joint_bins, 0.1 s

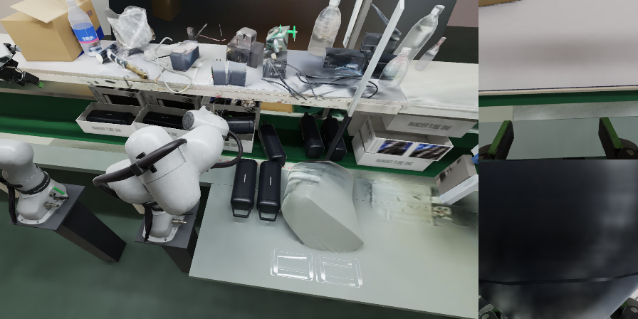R joints 32 -48 -79 -158 -129 152 -27, 416 -552 200, 66 -36 -66, 73 13 67, 90. L joints 4 -63 6 -160 2 127 10, 351 358 403, 50 1 -87, 0 -100 -1, 91. Camera -441 -712 1004, 62 8 -78, 13 -99 0

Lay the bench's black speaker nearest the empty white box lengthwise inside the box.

132 127 127 128 127 123 132 140 128 128 128 128 128 128 128 255
